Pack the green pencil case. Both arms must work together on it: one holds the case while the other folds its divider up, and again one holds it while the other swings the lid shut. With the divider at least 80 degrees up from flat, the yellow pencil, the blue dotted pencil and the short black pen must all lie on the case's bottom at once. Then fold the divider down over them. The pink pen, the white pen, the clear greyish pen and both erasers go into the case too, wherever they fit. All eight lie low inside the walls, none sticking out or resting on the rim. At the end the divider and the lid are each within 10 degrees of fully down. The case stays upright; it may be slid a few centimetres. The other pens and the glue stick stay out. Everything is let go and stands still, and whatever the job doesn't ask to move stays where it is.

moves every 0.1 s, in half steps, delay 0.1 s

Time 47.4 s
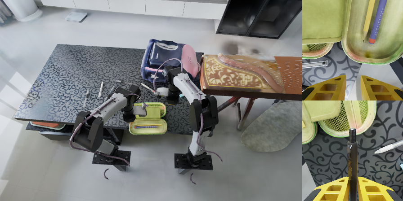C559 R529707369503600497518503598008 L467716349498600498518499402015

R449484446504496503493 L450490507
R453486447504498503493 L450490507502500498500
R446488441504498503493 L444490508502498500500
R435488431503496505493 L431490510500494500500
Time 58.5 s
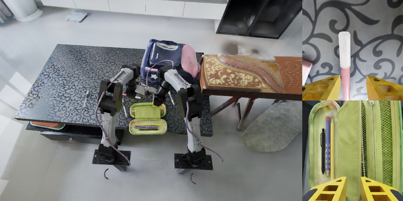C559 R503714369457581460498543590014 L469728396498600498477498403027

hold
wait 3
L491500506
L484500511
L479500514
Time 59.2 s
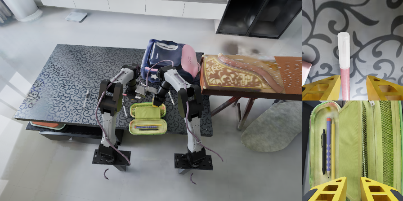C559 R503714369457581460498544590014 L470728396498600498477497403027

L483496513
L480492519
L476488522504500499500
L473488526
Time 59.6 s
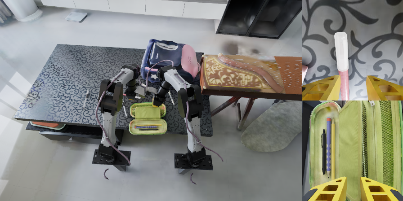C559 R503714369457581460498544590014 L469729396497600497475496403027

L473486528
L479486527
L484486521
L489486518
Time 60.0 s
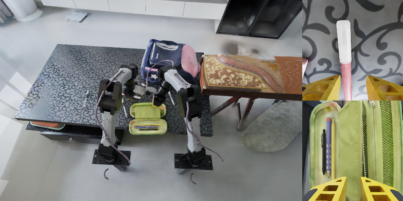C559 R503714369457581460498544590014 L466730398497600497474496403027

L489484518
L489484518
L489484518
L492488513
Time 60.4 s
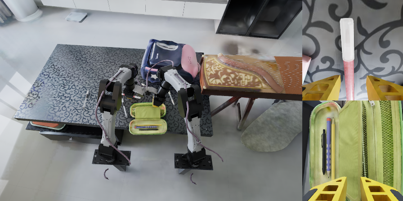C559 R503714369457581460498544590014 L466729399498600498474498403027

L495494505
L498496502
hold
hold
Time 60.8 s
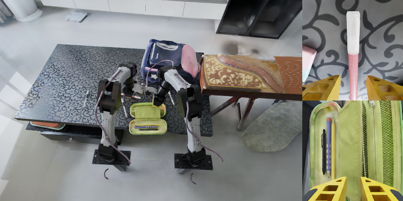C559 R503714369457581460498544590014 L465728400498600499475499403027

hold
R500500500500500500530
R500500500500500500530
R500500500500500500515
hold
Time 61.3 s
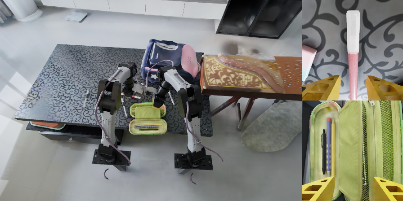C559 R503714369457581460498544590044 L465728400498600499475499403027

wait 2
R495510495 L502506500
R490520488 L500512500
R487530481 L500518500
R487532473 L501524496
R481526468 L499530494
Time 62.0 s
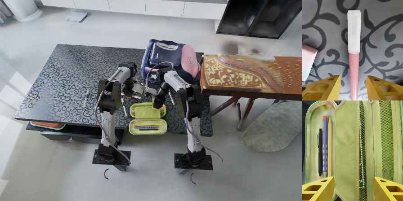C559 R502718368457581460498543590044 L465728400498600500475500403027

R481518468 L498536489
R486498465505502497500 L497540485492500501500
R490480464511502496500 L497542485492500501500
R494464456524500492500 L499534486494500501500
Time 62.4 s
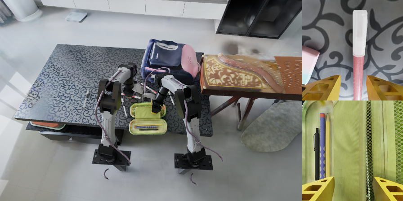C559 R500724364459581459498544590044 L465730401498600501475501403027

R498460453532500490500 L499528486494500501500
R503466448539500487500 L499522486
R509476449544500484500 L501522486
R513488452546504482500 L501522486
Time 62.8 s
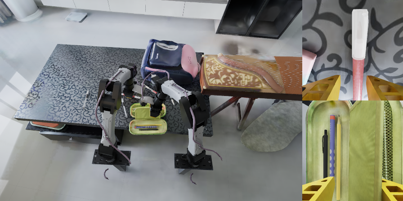C559 R498719357462588474496527596044 L465731401498600501475500403027

R516494456548506482500 L499522486
R523496472548508482500 L500518488
R529494485550510483500 L501510492
R531494497550512481500 L503504496
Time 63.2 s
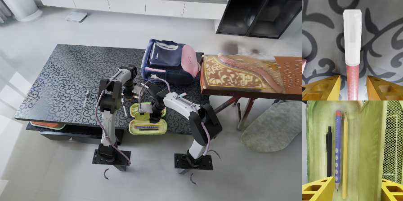C559 R498717350467594501495498600044 L465734400498600498475498403027

R532494502552512481500
R530500493552512481500
R528506481553514479500
R526514468549518478500
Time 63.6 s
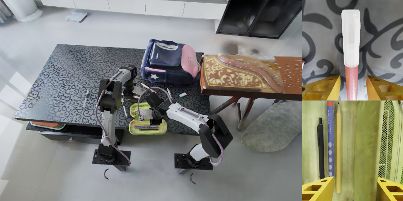C559 R500717348473594523494475597044 L465734400498600498475498403027

R524516470546520480500
R527510485535522486500
R524500490526520492500
R520492489518518499500
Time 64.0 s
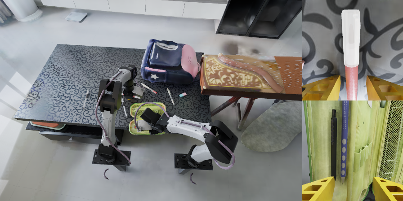C559 R501720341483590539492459591044 L465734400498600498475498403027

R515488486514512502500
R514490490510510502500
R514494490506510501500
R514498488506508501500
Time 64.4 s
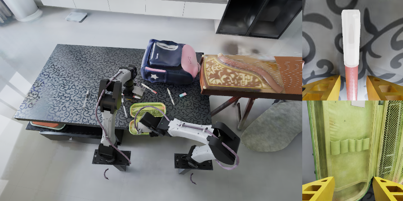C559 R501719339484589544495455589044 L465734400498600498475498403027

R513496486506508501500
R513496484506506501500
R511496484506508501500
R512496490506508501500
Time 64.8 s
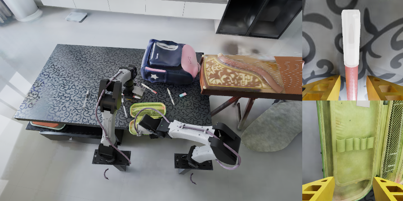C559 R502719336485589544495455589044 L465734400498600498475498403027

R513498496506508501500
R512498500506506501500
R512498500506506501500
R512498500506504501500
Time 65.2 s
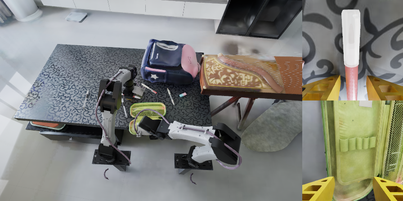C559 R502719335485589544496455589044 L465734400498600498475498403027

R512498500506504501500
R508496501506504501500
R504498503
hold
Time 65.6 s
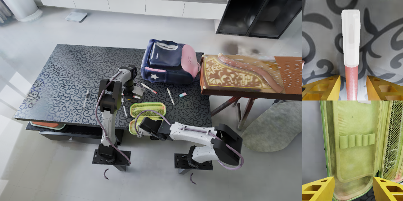C559 R503719335486588546497453588044 L465734400498600498475498403027

hold
hold
hold
hold
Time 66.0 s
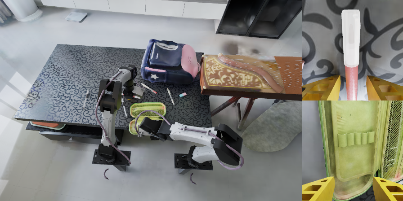C559 R503719335486587547498452588044 L465734400498600498475498403027

R498500500500500502494 L498500500500500500473
R500500500500500502494 L500500500500500500473
L497500493498500500489
L497500493498500502489
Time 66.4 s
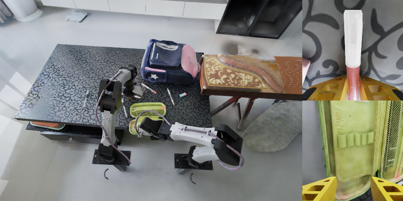C559 R503718335486587547498452588039 L465734401499600500475500403012

L499500494498500502489
L499500494
R500484500 L497500495
R500468500 L497500495
R514470523494496499500 L499486504502500500490
R521470553491492503500 L502474511506500499490
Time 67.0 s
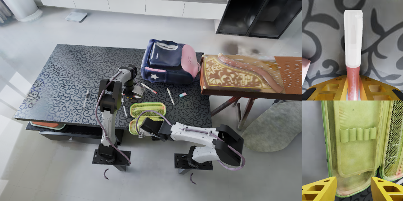C559 R505718334488588546497453588039 L465734401498600500475500403012

R532478569488486500500 L504460523513500498490
R533484565486480498500 L504432525515500497490
R527486562484474497500 L504402525515500497490
R525492562485472495500 L506374534519500495490
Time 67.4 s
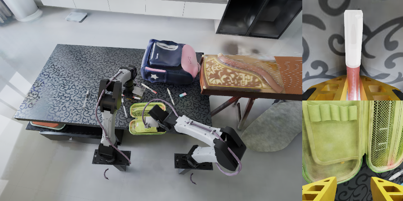C559 R514716345489590542499458591039 L464733397497600494475494403012

R514494545486474498500 L510378547527500495490
R518494546486472498500 L520392524525496494490
R525492555486474498500 L530410493519494497490
R532494569487474496500 L535416474513490498490
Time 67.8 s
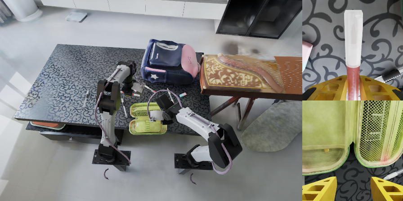C559 R520717353490594534492466594039 L464722397498600495476495403012

R534494571485474495500 L544424459513490498490
R535494574485472495500 L545434453511488498490
R535494575486472498500 L542440449511486498490
R537494576486474498500 L544448449511486498490
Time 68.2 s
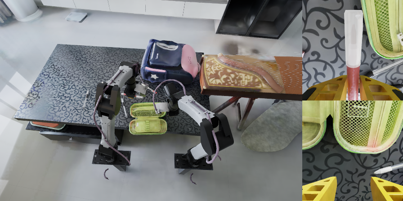C559 R528718364492597524485475596039 L470716388497600494480493402012

R539496576486474498500 L546452447513486496490
R541496577488474498500 L548456448513486496490
R543498577488474498500 L548460448515484495490
R543500577486476498500 L550464450515484495490
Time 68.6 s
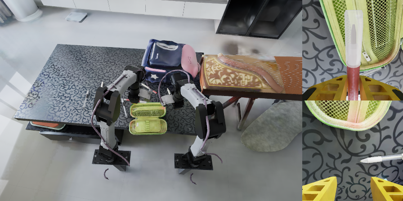C559 R537718376495599515476484596039 L476713375495600492485491401012

R545502579486476498500 L550468450515484495490
R545504579489476496500 L553470453516484493490
R549506580489478496500 L554472451516484493490
R549508578489478496500 L554470451516484493490
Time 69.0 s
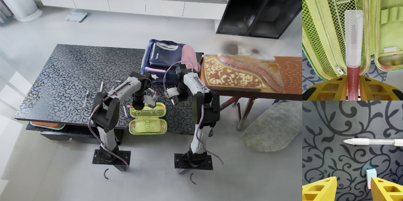C559 R544718387497600506468493595039 L482712363494599492490492401012

R548522572491480494500 L551486454514484492490
R544532559493482495500 L548498462514482492490
R537534545493484495500 L540506469512484492490
R530530534493488495500 L536500480512486492490
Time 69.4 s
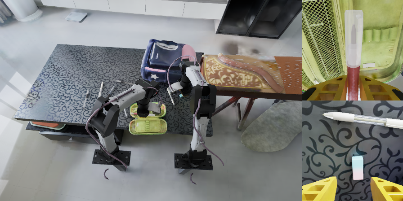C559 R551721398499600501462498592039 L488715353493600493495493400012

R522526522497492495500 L530496491514488490490
R516526513496494497500 L526496501514490490490
R513524508 L524496504512492490490
R511528506 L523492508512494490490
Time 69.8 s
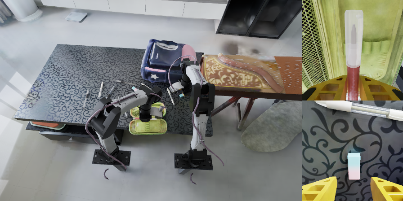C559 R553724400500600499459501591039 L490719349493600494501494400012

R511528506 L523492508512496490490
R510524502 L523486510512498490490
R511528498494498499500 L522486512512500490490
R511532496494498499500 L522488514512500490490
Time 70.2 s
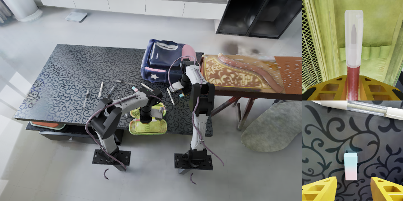C559 R553725402500600501458499591039 L491722348493600494503494400012

R511536494492498499500 L522492514512500490490
R510532492492498501500 L520486514512500492490
R511528494492498501500 L520482514510502492490
R511526494492498501500 L521480516510502492490
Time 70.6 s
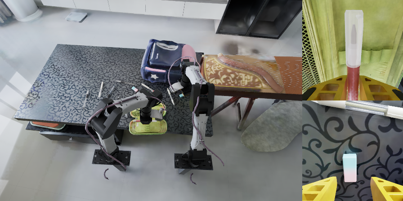C559 R553726402500600501458499591039 L491723347493600494503494400012

R511524494492498499500 L520480516510502492490
R509524494492498499500 L520480516510502492490
R509524494492498501500 L520480516510502492490
R509520496494498501500 L520480516510502492490
R507510497 L518480515510500492490
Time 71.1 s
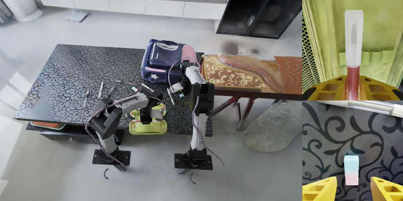C559 R554729401500600499458501591039 L492723347494600495503495400012

L514482515507500493490
L510486510507500495490
L505492507
L502498502
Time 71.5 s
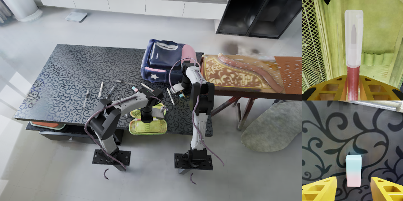C559 R554729401501600498457502590039 L493721349497600498502498400012

hold
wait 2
R500506500 L498508502
R500512500 L498516502
R501518496 L496522499
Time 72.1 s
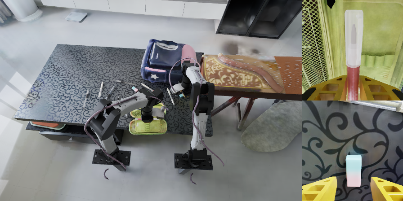C559 R554730401501600498457502590039 L494721350498600500503500400012

R501520496 L491528492497500506490
R501516494 L486528487495500507490
R501516496 L482532485492500509490
R500518498 L482538487492500509490
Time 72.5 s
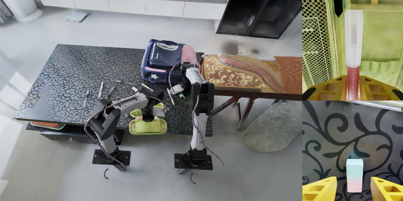C559 R554732401501600498457502590039 L496721351501600502503502400012

R500514498 L482536487492500509490
R500518498 L480540484492500511490
R501522496 L480544484490500510490
R501520496 L479542484490500510490
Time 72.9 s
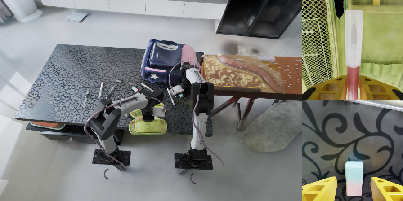C559 R554733401500600499457501590039 L496722351502600503503503400012

R501516496 L479540482490500510490
R500510498 L479536482490500510490
R500508498 L479534484490500510490
R500508498 L480532484490500510490
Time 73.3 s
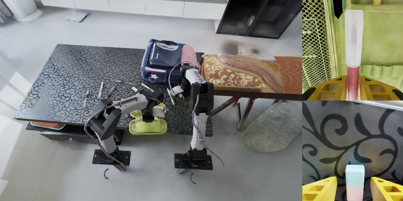C559 R554735401500600499457502590039 L496723351501600503503503400012

R500508498 L480532484490500510490
R500506498 L484526487492500509490
R500504498 L489516492495500505490
L494506499
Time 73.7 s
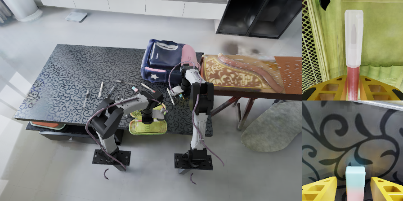C559 R554735401501600498457502590039 L494727349498600499502499400012

L496502499
hold
hold
hold
R500500500500502500462 L498500500500500500514
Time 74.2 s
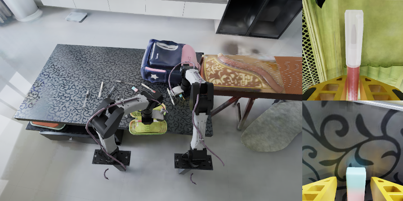C559 R554735400501600498457502590039 L494727349497600499502499400012

R500500500500502500462 L500500500500500500506
R500500500500502500482
R500500500500502500482
R500500500500502500482
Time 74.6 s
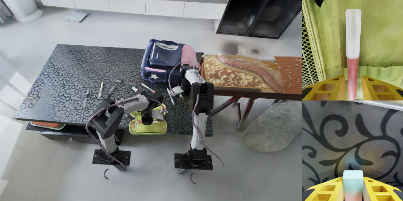C559 R554735401500600498457502590019 L494727349497600499502499400018

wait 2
L508484510505500495500
L517468519510500490500
L515438517510500492500
L516410515510500492500
L517394517512500490500
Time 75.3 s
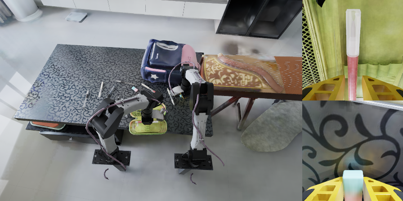C559 R554735401500600498458502591019 L494725349496600498503498400018

L505424541512508492500
L489460563507518497500
R501492508504500499490 L474486579502526502500
R501484518506498499490 L468500586499530508500
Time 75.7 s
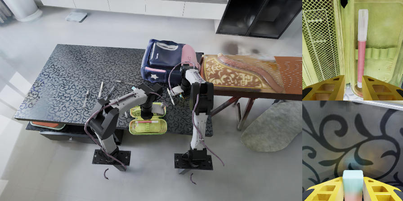C559 R554735401500600498458502591019 L492716356498600499498499400018

R499456516506498499490 L472502576501532506500
R499426514506498501490 L479496569504532503500
R499400518508500501490 L483490562504530501500
R498412522512498500490 L489488549504524501500
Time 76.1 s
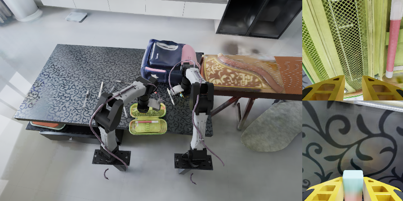C559 R554731400501600496458504591019 L488718365494600498487498401018

R484422501512504500490 L487490548504522501500
R467428472508508499490 L486490554504522501500
R454418453508512499490 L482490564504522501500
R460426464508508499490 L487492547504518501500
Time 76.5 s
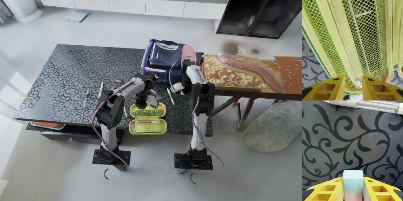C559 R554725398501600496461504592019 L486718372493600499477498403017

R454438461508508501490 L487490547504518501500
R452450449506510501490 L486490552504520501500
R443450435504512501490 L482490564506520501500
R453450459508510501490 L486492546504516501500
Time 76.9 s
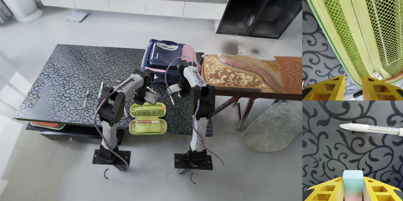C559 R547719390502600495466506594019 L483718379492600501469498405017

R452454461510512502490 L486490546504518503500
R450464450508514501490 L484490552504520501500
R440466436508514501490 L482490564504522501500
R451466459510510502490 L484492546502516500500
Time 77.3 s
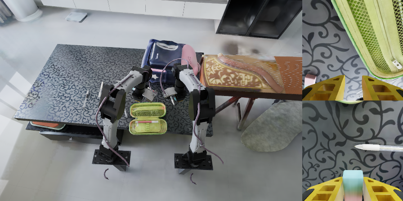C559 R540717381503600494471507595019 L481718386491600502461498408017

R453466459509512504490 L486492546504518503500
R450472452509514504490 L485492548504520503500
R442474439508514503490 L483492558504522503500
R451472459509510504490 L484494542504516501500
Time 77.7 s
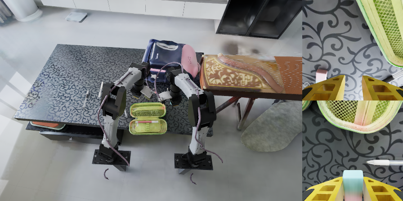C559 R533716373503600494476506597019 L479718393490599503453498412017

R453472459509512504490 L484494544504516501500
R448476452508514503490 L485492550504516501500
R438476438508516503490 L481494562504518501500
R451474457509512504490 L484498544502514500500
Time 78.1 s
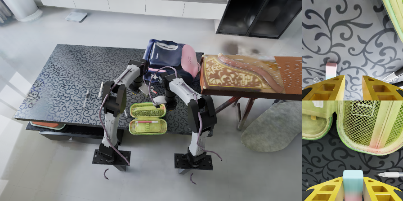C559 R525716365504600494480506598019 L476718399489599505446498416017

R455478457509514506490 L482498543502514502500
R450482450507516505490 L483498548504518503500
R442484437507518505490 L479500561506520501500
R453482455507514505490 L480500543504514501500
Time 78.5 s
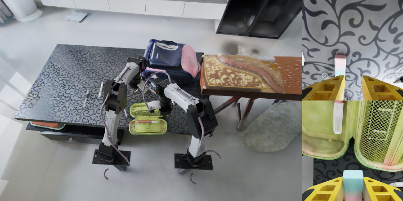C559 R518716356504600495486505599019 L474719406489599506440498420017

R457490458507516505490 L484508534502512500500
R455496457507514505490 L489512526502510500500
R454500451505512505490 L491518527502510500500
R457496458505512505490 L491518527502508500500
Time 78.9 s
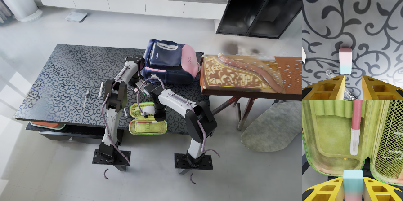C559 R511718349505600496492505600019 L472721410488599506436497423017

R470490472507510507490 L491508525504506501500
R475490479507508507490 L494506521
R479492482507506507490 L497508518
R479492482505506507490 L495512515
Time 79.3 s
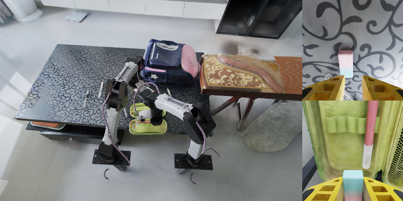C559 R507720344505600496496504600019 L472724412488599506434497425017

R481492482505504507490 L495516507
R480490484505504507490 L493520503
R484488487505502507490 L492518501
R485490491505500507490 L492518501
